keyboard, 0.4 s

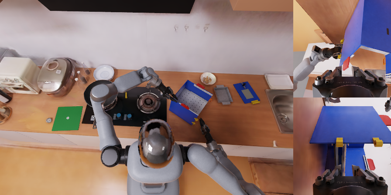R 405 1181 458, -25 -2 97, 1 -100 -2, 25. L 197 1016 549, 74 53 -42, 41 14 90, 24. Camera 1257, -2 87 49, 100 2 0

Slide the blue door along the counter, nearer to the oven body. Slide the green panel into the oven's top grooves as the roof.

R> d53 r4 w6 k4 e8 j8 z25 L> a40 r3 w2 k9 q14
